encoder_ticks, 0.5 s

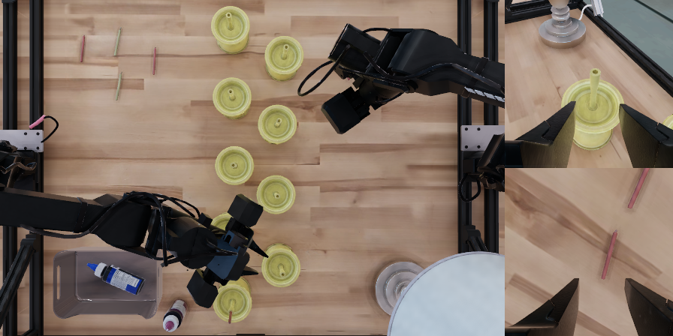R joints -28 95 63 -58 -4 27, 124 -212 70, -6 4 -100, 57 -82 -7, 31. L joints -15 103 59 14 11 6, -168 -11 134, -42 -75 -51, -88 48 1, 29. Camera -7 -5 852, 0 0 -100, 0 -100 0
1725,3126,2765,1385,2005,2352,31,1873,3226,2721,2204,2175,2121,29

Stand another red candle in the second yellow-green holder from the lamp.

1713,3167,2801,1346,2017,2411,33,1873,3226,2721,2205,2175,2121,30
